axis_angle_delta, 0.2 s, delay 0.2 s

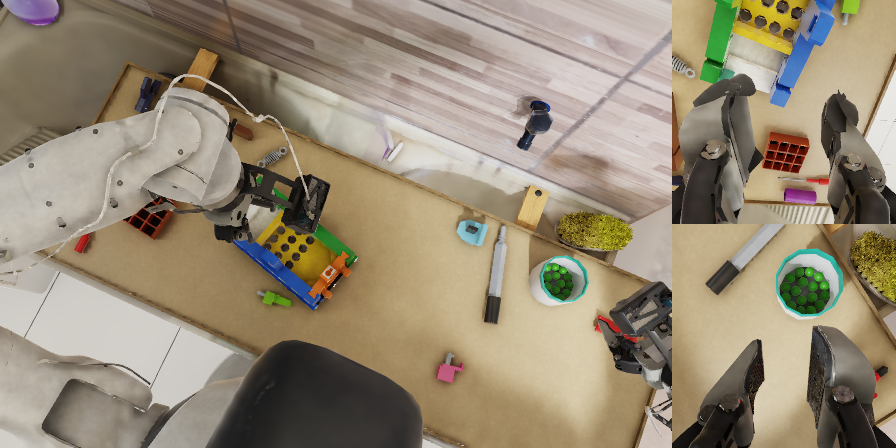R 386 -329 208, 36 55 -75, 84 -54 2, 27. L 309 183 228, -2 -20 -98, -99 -13 5, 38. Camera 189 1 1060, 19 8 -98, 40 -91 0

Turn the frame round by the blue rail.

right position: 0.0 0.0 0.0; rotation: -0.21 0.88 -0.44 0.1; gripper: 2.7
left position: -1.8 -1.4 -2.2; rotation: -0.17 -0.09 -0.98 17.1; gripper: 3.9
